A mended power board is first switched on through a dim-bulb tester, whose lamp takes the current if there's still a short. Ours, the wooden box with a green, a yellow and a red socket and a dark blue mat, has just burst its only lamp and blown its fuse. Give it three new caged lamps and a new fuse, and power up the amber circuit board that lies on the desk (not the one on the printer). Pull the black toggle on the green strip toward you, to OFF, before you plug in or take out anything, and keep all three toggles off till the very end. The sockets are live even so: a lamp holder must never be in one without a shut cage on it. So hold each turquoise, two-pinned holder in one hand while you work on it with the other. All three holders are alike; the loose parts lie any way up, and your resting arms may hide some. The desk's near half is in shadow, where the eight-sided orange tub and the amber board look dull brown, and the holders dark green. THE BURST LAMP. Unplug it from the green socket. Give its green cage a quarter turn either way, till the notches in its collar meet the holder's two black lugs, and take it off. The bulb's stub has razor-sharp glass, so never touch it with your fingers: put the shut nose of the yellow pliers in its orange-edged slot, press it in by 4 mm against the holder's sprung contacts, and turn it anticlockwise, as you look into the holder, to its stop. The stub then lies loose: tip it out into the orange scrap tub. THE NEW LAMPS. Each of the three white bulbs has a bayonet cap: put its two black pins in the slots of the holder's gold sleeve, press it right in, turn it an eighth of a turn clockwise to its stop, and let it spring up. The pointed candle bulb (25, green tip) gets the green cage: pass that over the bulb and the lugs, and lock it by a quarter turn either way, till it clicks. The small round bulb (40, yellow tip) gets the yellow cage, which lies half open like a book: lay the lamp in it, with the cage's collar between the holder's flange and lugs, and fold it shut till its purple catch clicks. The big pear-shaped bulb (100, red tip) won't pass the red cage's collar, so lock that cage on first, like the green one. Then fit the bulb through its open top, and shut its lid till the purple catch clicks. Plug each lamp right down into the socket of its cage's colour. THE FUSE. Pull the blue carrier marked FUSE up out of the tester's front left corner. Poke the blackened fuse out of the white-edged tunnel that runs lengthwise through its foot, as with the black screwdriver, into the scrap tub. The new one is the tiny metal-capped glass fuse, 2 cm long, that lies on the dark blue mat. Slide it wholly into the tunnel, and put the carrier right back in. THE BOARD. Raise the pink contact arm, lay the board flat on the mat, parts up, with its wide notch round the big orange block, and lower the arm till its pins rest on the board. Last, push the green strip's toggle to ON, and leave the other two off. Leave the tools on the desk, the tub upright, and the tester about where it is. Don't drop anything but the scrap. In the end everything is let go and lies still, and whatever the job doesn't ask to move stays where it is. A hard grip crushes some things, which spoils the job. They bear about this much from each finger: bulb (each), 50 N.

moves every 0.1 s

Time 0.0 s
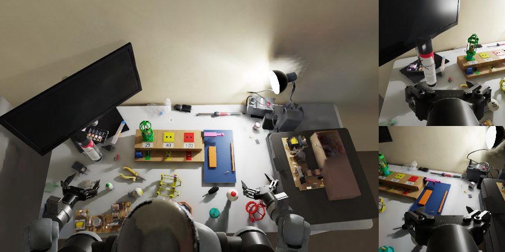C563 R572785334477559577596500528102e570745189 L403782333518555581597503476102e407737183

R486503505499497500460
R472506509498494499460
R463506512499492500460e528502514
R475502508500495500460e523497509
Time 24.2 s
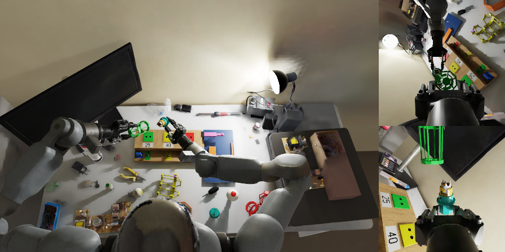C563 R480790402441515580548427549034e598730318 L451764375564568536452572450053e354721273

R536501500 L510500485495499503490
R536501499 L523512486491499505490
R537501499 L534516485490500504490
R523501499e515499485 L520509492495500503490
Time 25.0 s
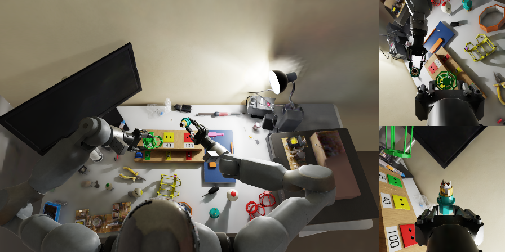C563 R503790402441514579549428549034e612725306 L467773365554581523446554435053e363732288

R524502500 L519509492495500503490
R528501499 L522514490492498505490
R540502501e517495478 L533517485490499505490e521503534
R526502501e510499484 L518511493494499503490e508491522
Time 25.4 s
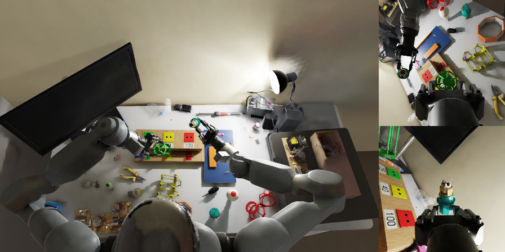C563 R515790402441515579548428549034e617722300 L477779360549586514444543429053e371735298

R511502501 L516511494494500503490
L520515491492498505490
R498500499 L530518486490499505490
L518511493494499503490e511488522
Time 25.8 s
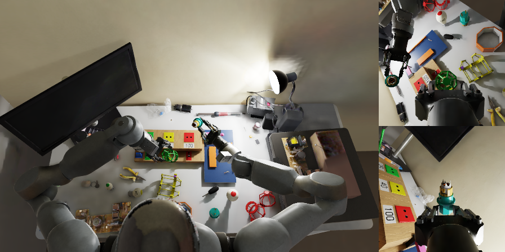C563 R517790402441515580548428549034e617722299 L487784355544590505443532424053e379735308

L516511495494499504490e511483524
L519514493493498506490
L530518486490499506490
L516512493494499504490e516490520
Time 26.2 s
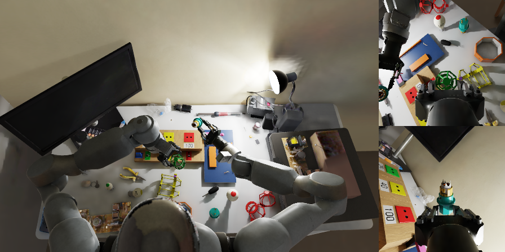C563 R517790402441515580548428549034e617722299 L496789350538592495442520421053e387733317

L516511496495499504490e515485520
L519515494493498505490
L529518486490499505490
L515512493493498504490e520490517
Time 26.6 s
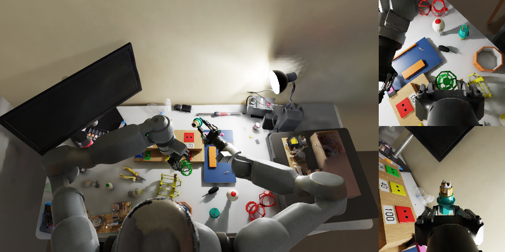C563 R517790402441515580548428549034e617722299 L504794345533593486443508418053e396731324

L512514497495498503490e515486515
L510518500497498504490
L512521495496499504490
L509515497497500502490
